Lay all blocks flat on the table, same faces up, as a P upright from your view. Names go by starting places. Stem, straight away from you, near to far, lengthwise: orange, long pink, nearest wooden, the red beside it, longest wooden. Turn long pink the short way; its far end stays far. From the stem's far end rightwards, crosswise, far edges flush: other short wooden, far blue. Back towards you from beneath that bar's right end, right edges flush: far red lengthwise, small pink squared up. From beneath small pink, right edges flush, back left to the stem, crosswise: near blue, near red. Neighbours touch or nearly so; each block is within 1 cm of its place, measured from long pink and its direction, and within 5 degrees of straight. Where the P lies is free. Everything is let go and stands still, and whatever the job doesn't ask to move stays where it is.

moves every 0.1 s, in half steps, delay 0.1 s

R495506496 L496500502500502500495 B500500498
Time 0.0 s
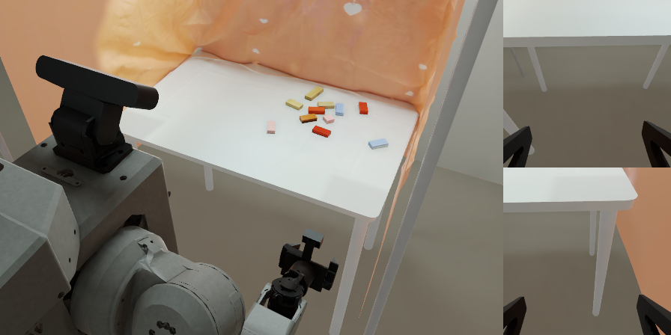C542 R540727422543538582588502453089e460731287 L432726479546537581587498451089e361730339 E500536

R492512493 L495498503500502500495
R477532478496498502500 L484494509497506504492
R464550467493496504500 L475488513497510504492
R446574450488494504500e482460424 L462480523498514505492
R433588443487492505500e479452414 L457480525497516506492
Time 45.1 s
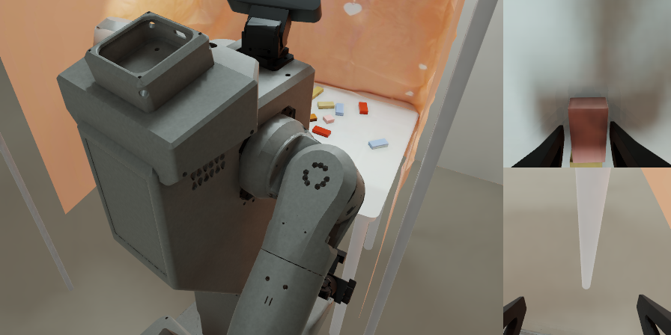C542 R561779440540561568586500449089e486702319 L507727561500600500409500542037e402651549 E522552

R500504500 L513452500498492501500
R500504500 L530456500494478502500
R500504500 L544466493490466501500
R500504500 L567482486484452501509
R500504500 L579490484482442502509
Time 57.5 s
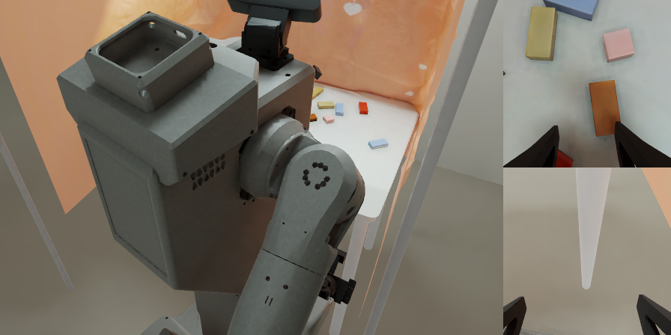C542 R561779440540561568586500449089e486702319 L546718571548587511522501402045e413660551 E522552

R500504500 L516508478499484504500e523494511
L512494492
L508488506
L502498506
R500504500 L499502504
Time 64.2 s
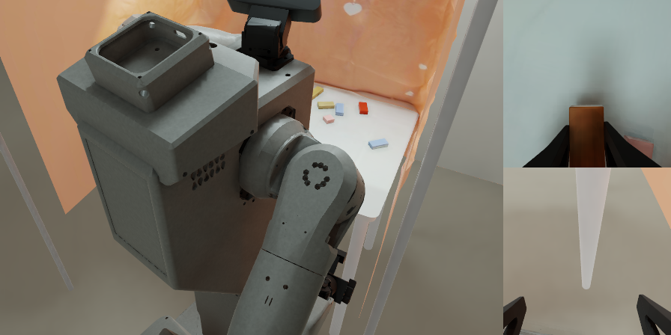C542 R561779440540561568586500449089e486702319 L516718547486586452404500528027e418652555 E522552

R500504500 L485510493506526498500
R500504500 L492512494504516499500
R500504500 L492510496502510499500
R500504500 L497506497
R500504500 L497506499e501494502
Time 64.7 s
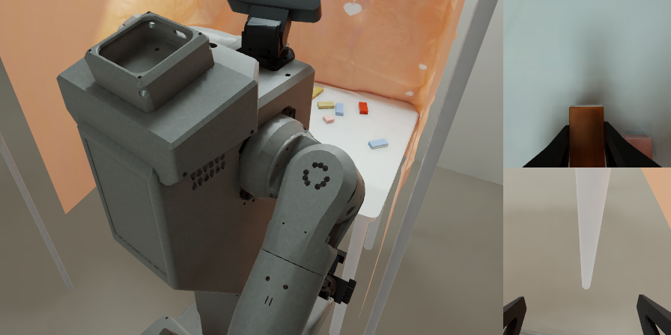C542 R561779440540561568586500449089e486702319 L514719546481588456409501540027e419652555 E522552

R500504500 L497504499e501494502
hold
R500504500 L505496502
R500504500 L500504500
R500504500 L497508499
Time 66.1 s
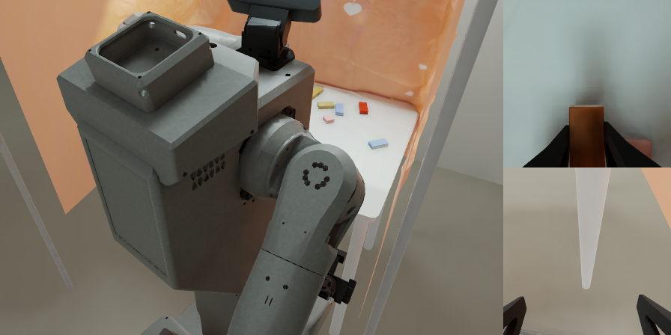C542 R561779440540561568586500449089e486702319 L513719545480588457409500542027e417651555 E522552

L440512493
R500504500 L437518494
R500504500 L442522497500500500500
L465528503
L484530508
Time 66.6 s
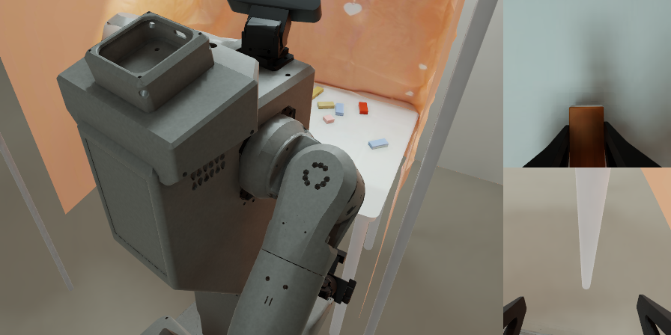C542 R561779440540561568586500449089e486702319 L500721545481588457409501542027e408650552 E522552

R500504500 L497530510
L503526508
L503518503
L503514501
R500504500 L502510499500500500514
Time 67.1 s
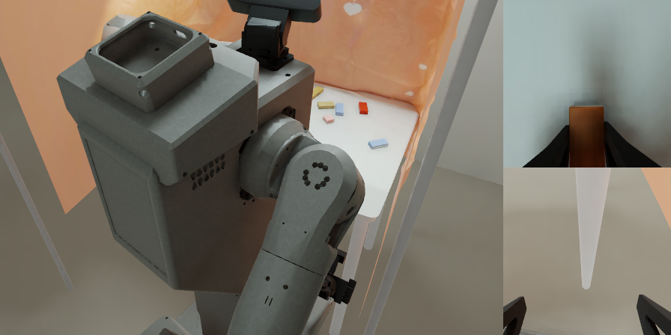C542 R561779440540561568586500449089e486702319 L500725546481588457409501542027e407651552 E522552

L500510500500500500510
L499508498500500500506
L500508500
R500504500 L500506500
L499506498
L499506498
R500504500 L500506500
R500504500 L500504500
R500504500
hold
L500504500
L501504502
hold
R500504500
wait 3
R500504500
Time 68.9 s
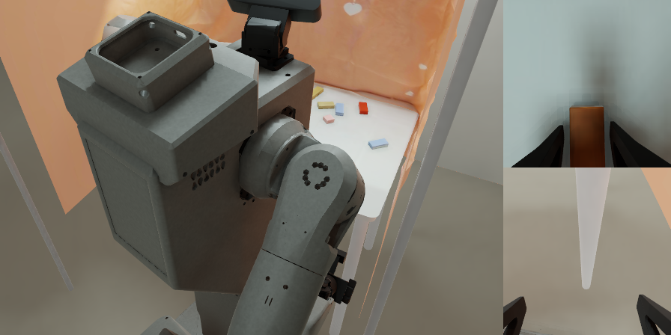C542 R561779440540561568586500449089e486702319 L500726546481588457409501543037e408651552 E522552

L500490500
L500478500
R500504500 L504466505502500499500
R500504500 L511458513506500498500
L531462534513502494500
R500504500 L546470548518506490500
R500504500 L568484568527510487510
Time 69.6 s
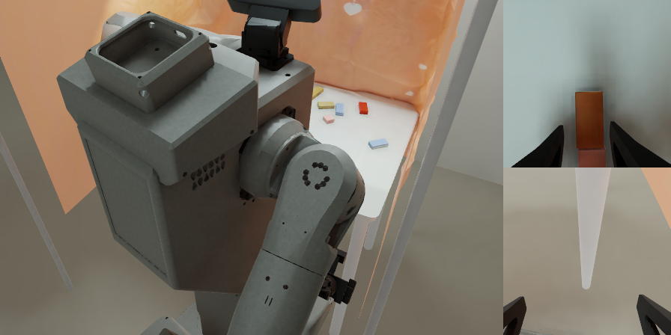C542 R561779440540561568586500449089e486702319 L503719550481591462410500544037e409649553 E522552

L587492582532512483510
L599498593533514480506
L603502596535516478500
R499504498 L603504598535516478500
R500504500 L603504596535514478500
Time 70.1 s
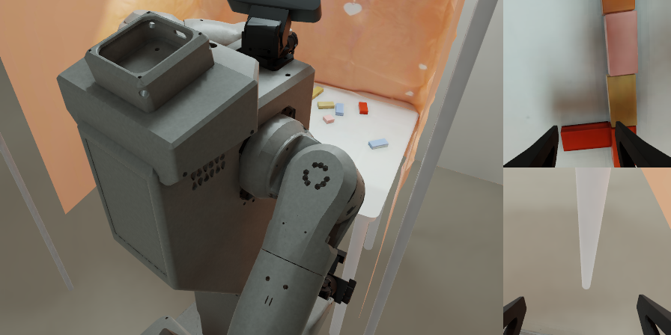C542 R561779440540561568586500449089e486702319 L528716576498600496416500554046e423650557 E522552

R500504500 L597512592533514478500
R498504501 L592516585529514480500
R498504501 L577520571523512481500
R500504500 L566522562520510485500
R499504498 L547524543515506488500
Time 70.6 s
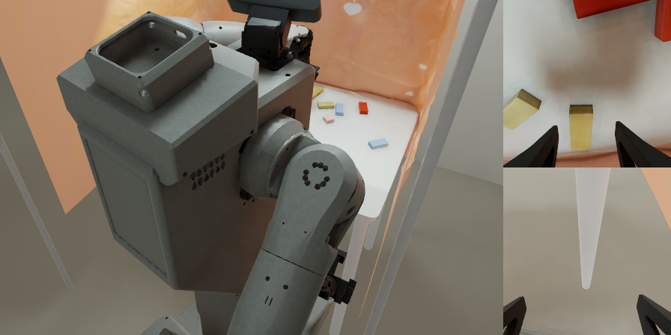C542 R561779440540561568586500449089e486702319 L549717597517596521423500563046e435655558 E522552

R500504500 L534522533510504492500
R500504500 L521516518504502494500e514492504
R498504501 L514512510503502497500e510484505
R498504501 L507498508
R499504498 L507488508
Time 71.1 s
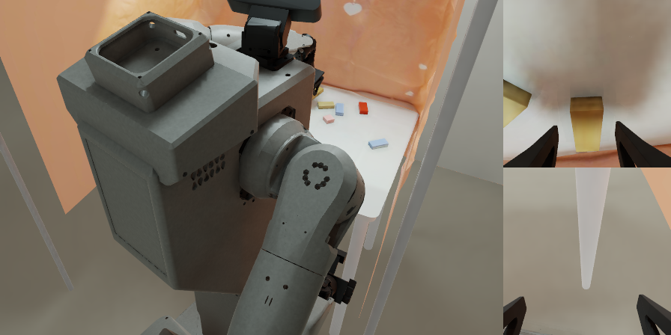C542 R561779440540561568586500449089e486702319 L554722601521595524424499566046e439656558 E522552

R499504498 L504494505
R500504500
R500504500
hold
R500504500
R500504500
R500504500
R500504500
R500504500
R500504500
R500504500
L501514502
R500504500 L503526503
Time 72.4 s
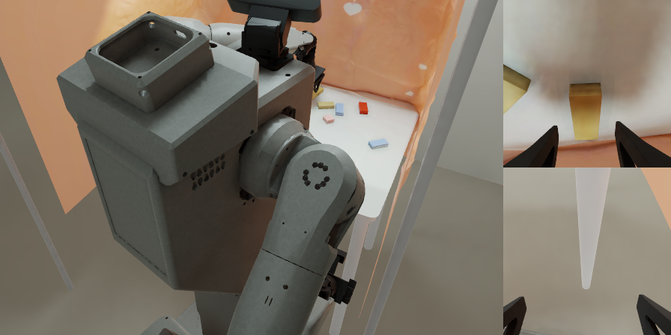C542 R561779440540561568586500449089e486702319 L554720602522594526424500565046e439655559 E522552

R500504500 L506534504
L505542502
R500504500 L504538501e513502502
R500504500 L503530501e511498502
R500504500 L501518504
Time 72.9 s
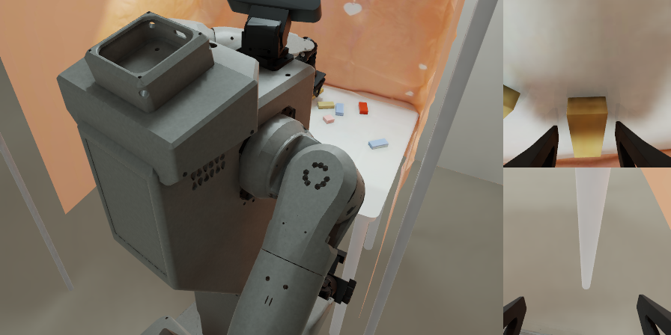C542 R561779440540561568586500449089e486702319 L555729603521594525424499566046e441656559 E522552

R500504500 L506506506
R500504500 L501508502500500500495
L502506499500500500495
R500504500 L499504498500500500492
L499506498500500500492
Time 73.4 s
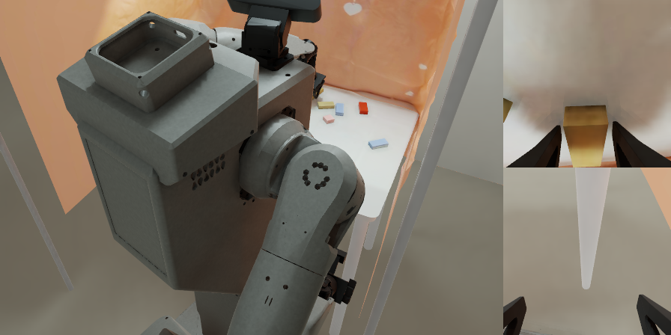C542 R561779440540561568586500449089e486702319 L556728604522594526424500565039e442656559 E522552

R500504500 L499506498500500500492
L498506501500500500492
L498504501500500500492
R500504500 L498504501500500500492
R500504500 L500504500500500500492
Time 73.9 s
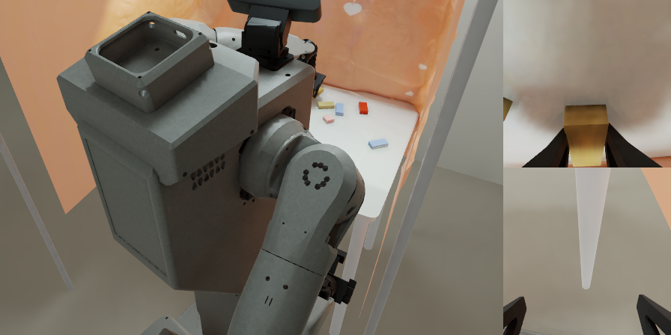C542 R561779440540561568586500449089e486702319 L556728604522594526424500565027e442656559 E522552

R500504500 L500504500500500500495
L500504500500500500495
L500490500500500500506
R500504500 L500478500
L493464498
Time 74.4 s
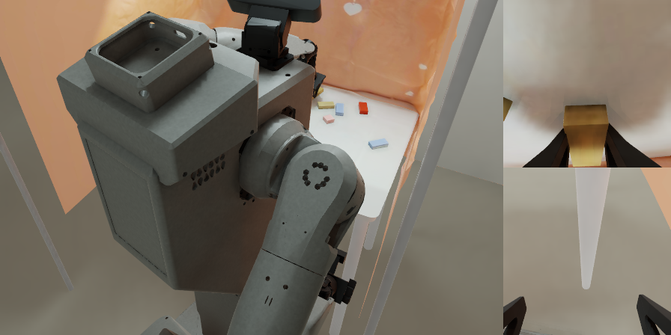C542 R561779440540561568586500449089e486702319 L556728604522594526424500565027e441655559 E522552

R500504500 L487450498500496500500
R500504500 L461454497500490500500
L439464494502486499500
R499504498 L409484493502480499500
R500504500 L390498500500474500500
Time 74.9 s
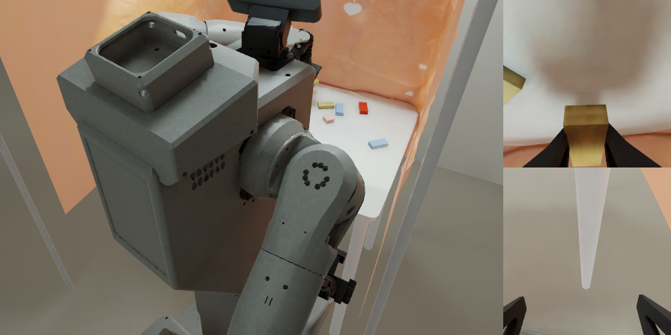C542 R561779440540561568586500449089e486702319 L547717602520594528419500558027e432652558 E522552

R500504500 L397508508498474501500
L412514513500478500500
R500504500 L439516514500484500500
R500504500 L459516510500488500500
R500504500 L478514503500494500500
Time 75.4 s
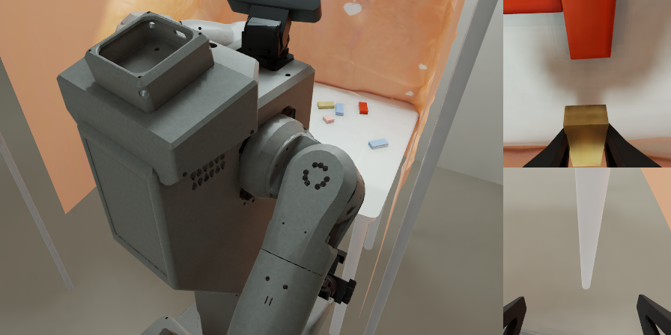C542 R561779440540561568586500449089e486702319 L528719605515594531410500543027e418650556 E522552

R500504500 L487510500498496501500
R500504500 L494508500
R500504500 L496506501
L498506501
L500504500
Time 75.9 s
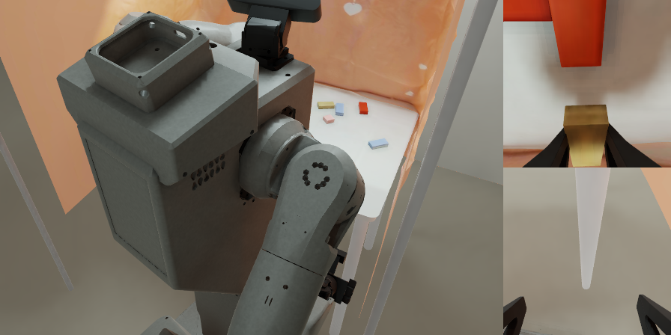C542 R561779440540561568586500449089e486702319 L527719604514594531409500542027e417651555 E522552

R500504500 L499504498
R500504500 L498504501
L498504501
R500504500 L500504500
R500504500 L499504498
R499504498 L500504500
R500504500 L500504500
R500504500 L500504500
L500504500
L499516496
R500504500 L497528492502500499500
L494536487
L490538484
R500504500 L492532484
L496524489
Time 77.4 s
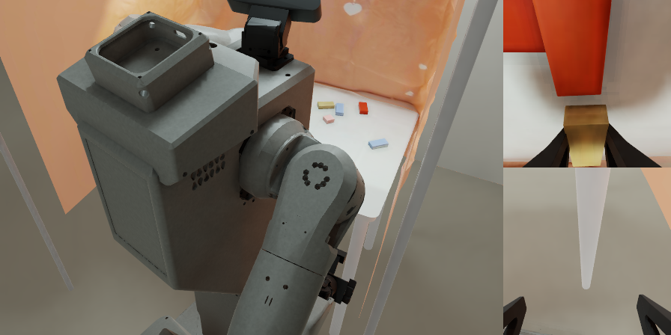C542 R561779440540561568586500449089e486702319 L525726602514594531409500541027e416652554 E522552

R500504500 L498516494e497520497
R500504500 L499512498e499520496
L499514496501500502514
L497512497501502502511
R500504500 L502504499500502500507
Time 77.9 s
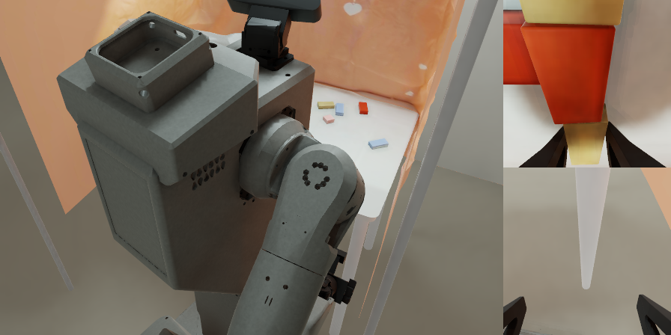C542 R561779440540561568586500449089e486702319 L524728601514594532409499541038e415655554 E522552

R500504500
R500504500
R500504500
R500504500
hold
hold
R500504500
hold
hold
hold
R500504500
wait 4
R500504500
L501488502
L501474502
L505460496498496501500
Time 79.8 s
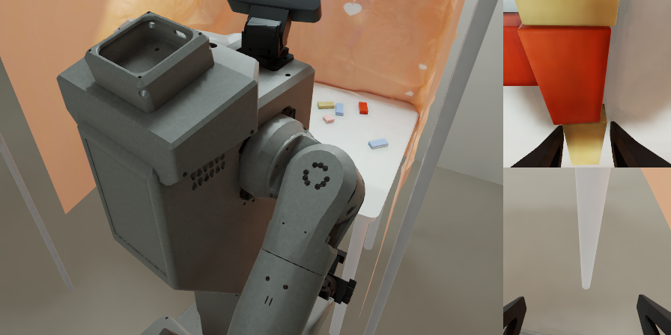C542 R561779440540561568586500449089e486702319 L525727601514594531409499542038e416654554 E522552

L507450496494492502500
L519458483483484506500
L531468474475476508500
L555482456463464509509
L566492446453456510509
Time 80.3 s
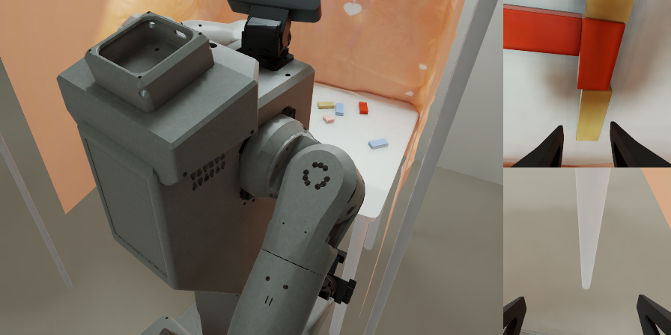C542 R561779440540561568586500449089e486702319 L528717595503599514403500524041e423652556 E522552

L574500439447452505506
L576502438446448502500
L573506435448446497500
L567512437450446496500
R500504500 L563516436455446492500
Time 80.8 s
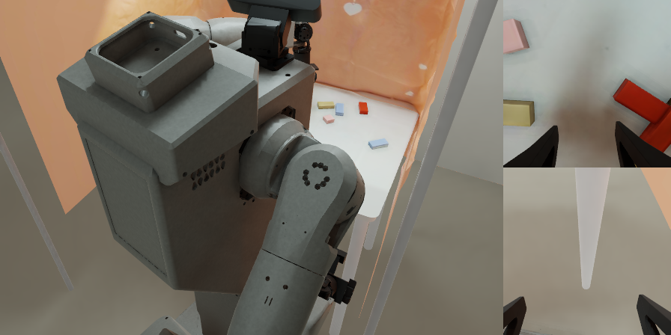C542 R561779440540561568586500449089e486702319 L545714581507596473402502483046e439655559 E522552

L563516436461446490500
L560518435466446488500
R499504498 L561514432472446486500
L559514431479446488500
R500504500 L553516433484448491500
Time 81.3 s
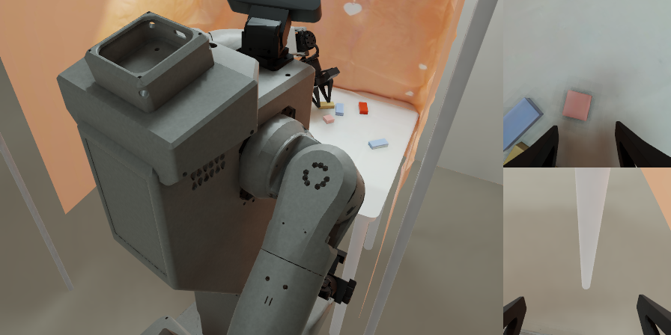C542 R561779440540561568586500449089e486702319 L565714565540581457426502433046e440665556 E522552

R500504500 L553518433490448495500
L554516431492448496500
R500504500 L558516427496448501500
R500504500 L560518422498450505500
L564518415497452510500
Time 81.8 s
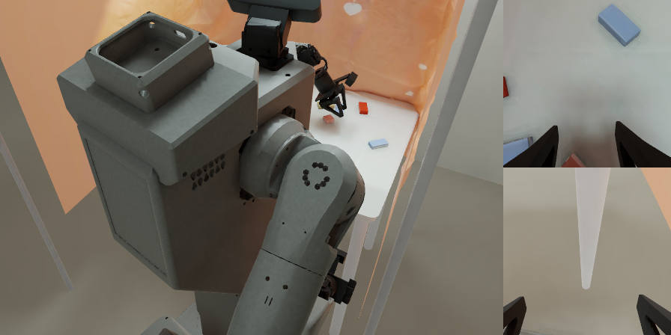C542 R561779440540561568586500449089e486702319 L579714554560578482468503405046e440674552 E522552

R498504501 L564518410496452512500
L563518417497450516500
R500504500 L566504433501442521500e602430533
R500504500 L570488451505438521500e617448521
L568502441503436527500e631468506
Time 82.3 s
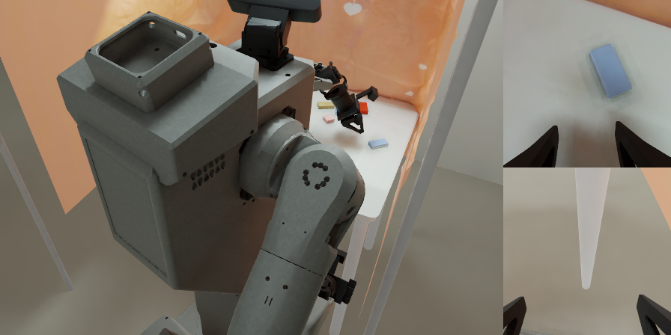C542 R561779440540561568586500449089e486702319 L590717541559581495493499400046e450678551 E522552

L556522428500444530500e628476498
L545534428498452530500e619478495
R500504500 L532528445500462525500e597470500
L524516460500474519500e575462504
L519498476501488508500e546470505
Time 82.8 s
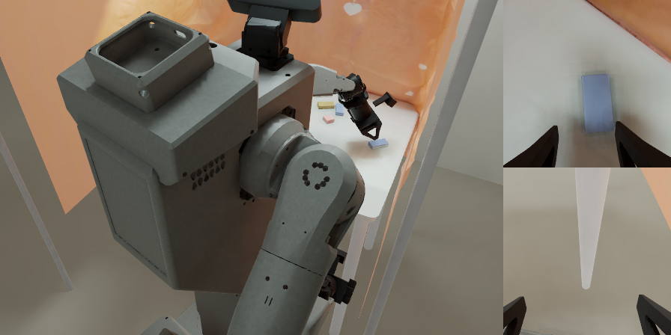C542 R561779440540561568586500449089e486702319 L598721531545588511524500403046e466673552 E522552

L513488495
R500504500 L503494509
R500504500 L498508505
L497510503
L498508501
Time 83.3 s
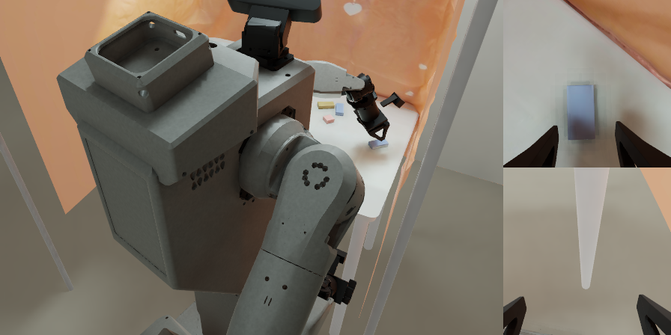C542 R561779440540561568586500449089e486702319 L601718530546588512525500403046e471669553 E522552

R500504500 L498506501
R499504498 L500504500
L500504500
L500504500
R500504500 L500504500
R500504500 L500504500
L500504500
L500504500
L500504500
R500504500 L500504500
L501512504
L505522507500498500500
L506528506e511476507
R500504500 L509530501e517466511
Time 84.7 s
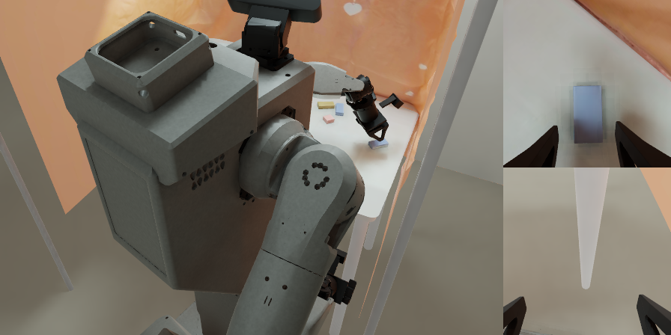C542 R561779440540561568586500449089e486702319 L600721532545588513526500403046e471669553 E522552

R500504500 L513512502
L523490507502498495500
L516498503e514480504
R500504500 L509510497e512480504
R500504500 L506508498
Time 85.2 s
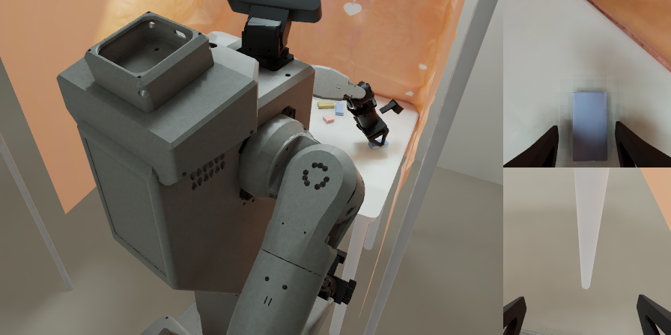C542 R561779440540561568586500449089e486702319 L601728532544589513526501403046e474664554 E522552

L513494502
L510498499
L508502497
L506502498499502498495
R500504500 L504500499499502498495
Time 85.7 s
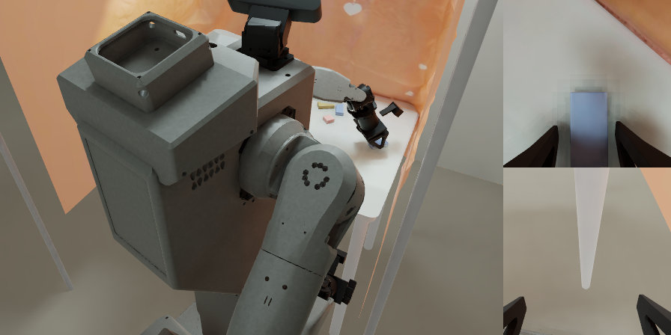C542 R561779440540561568586500449089e486702319 L602728532545588513526501403045e475663554 E522552

R500504500 L504500499500500500492
L502500499500500500492
L503500497500500500492
L501500497500500500492
R500504500 L501500497500500500492
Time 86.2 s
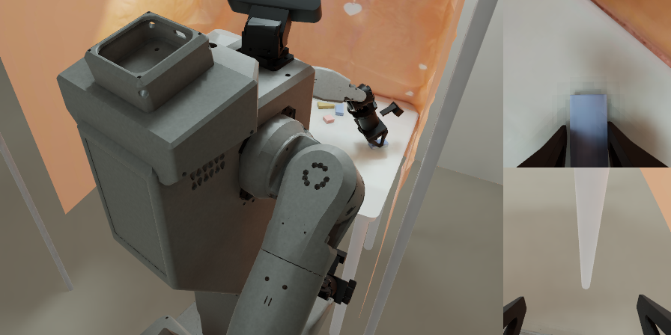C542 R561779440540561568586500449089e486702319 L603728532545588513526501403031e475663554 E522552

L502502499500500500492
R500504500 L502502499500500500492
L502502499500500500495
L500502500500500500495
L500490500500500500506
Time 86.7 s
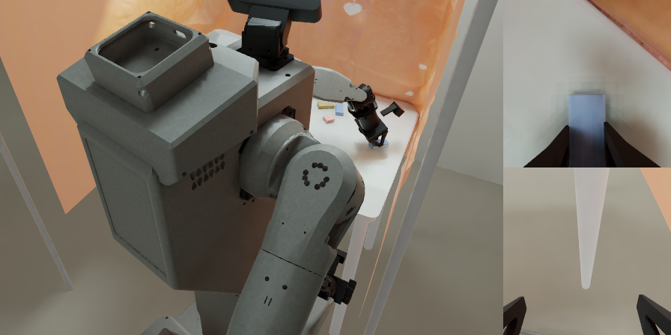C542 R561779440540561568586500449089e486702319 L603727532545588513526501403026e475662554 E522552

L498478501
L494464506501502497500
R500504500 L491454510501504496500
R500504500 L467462528503510490500e448472520
L451472542504516488500e419476524
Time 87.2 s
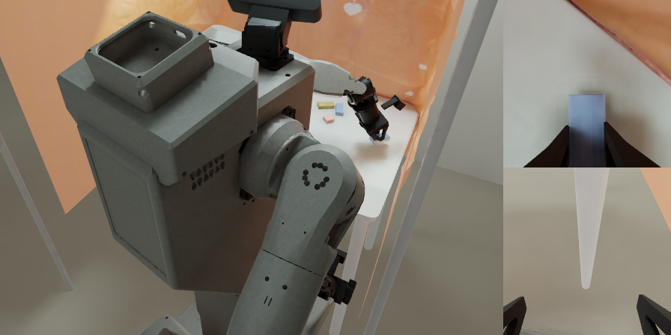C542 R561779440540561568586500449089e486702319 L602719532549587510521499402026e469659556 E522552

R500504500 L423484565506522485500
L405496575503526484500
L388506585501530485500e347488511
L376506594502534487500e339488501
R500504500 L366506597502538493500e347486494
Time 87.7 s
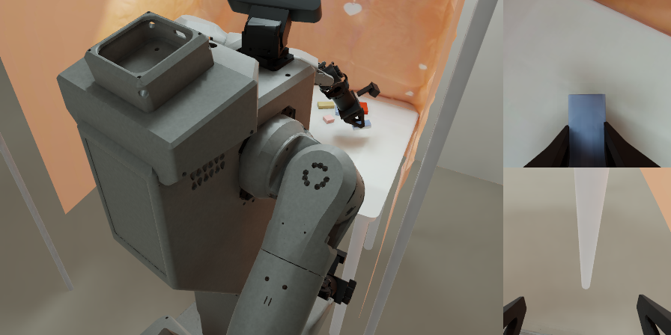C542 R561779440540561568586500449089e486702319 L585715545560580499499500400026e447654559 E522552

L356508603503540501500e359482490
L354512604503540509500e381480486
R499504498 L360512602504538518500e404480487
L378514595507532519500e432486488
R500504500 L399512581508526518500e452492491
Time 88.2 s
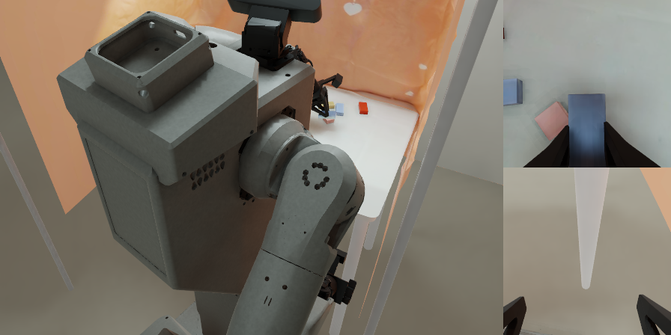C542 R561779440540561568586500449089e486702319 L557717562551584482467499405026e426650558 E522552

L431514558507516514500
L459514533505510509500
L481508513501508504500
L487508511501506502500e494522494
L494506506e494524496
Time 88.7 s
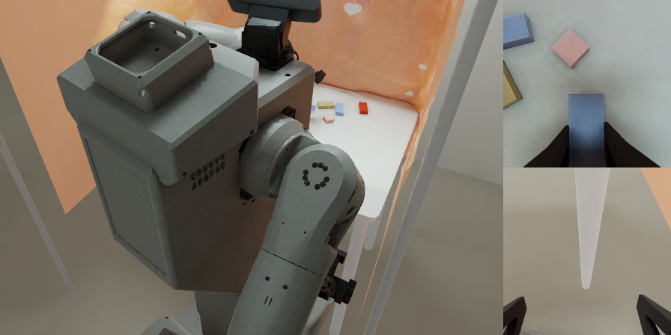C542 R561779440540561568586500449089e486702319 L547718570543588481458501409026e420649556 E522552

R500504500 L492514503
L488524496
L491514499
R500504500 L494508502
R500504500 L496508501
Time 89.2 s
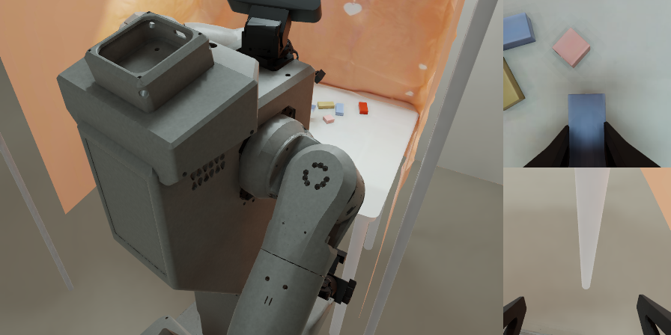C542 R561779440540561568586500449089e486702319 L547718571543588480457501410026e420651556 E522552

R500504500 L496506501
L498506501
L497506499
L499504498
L500504500
L500504500
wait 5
R500504500 L493510504
L486516507
L480524509501498502500
L475532513
